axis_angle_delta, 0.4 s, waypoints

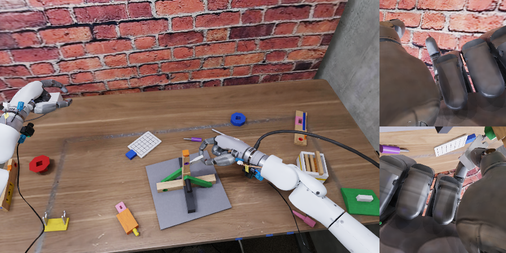R 526 -46 126, 2 75 -66, -100 2 0, 7, tips -51 -157 226, -50 -171 226, -26 -147 132, -5 -150 127, 11 -158 120. L 728 369 280, 42 -55 -72, 89 40 22, 32, tips -74 147 217, -73 188 217, -34 149 119, -14 153 120, 4 157 115. Camera 41 66 873, 64 -10 -76, -15 -99 0

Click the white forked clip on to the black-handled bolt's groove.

right position: 0.0 0.2 -0.3; rotation: 0.32 0.50 -0.81 0.3; gripper: 0.0; thumb: 0.0 0.0 0.0; index: 0.0 0.0 0.0; middle: 0.0 0.0 0.0; ring: 0.0 0.0 0.0; little: 0.0 0.0 0.0
left position: -6.4 -13.9 -7.4; rotation: -0.45 0.26 -0.85 11.3; gripper: 3.4; thumb: 0.0 0.0 0.0; index: 0.0 0.0 0.0; middle: 0.0 0.0 0.0; little: 0.0 0.0 0.0
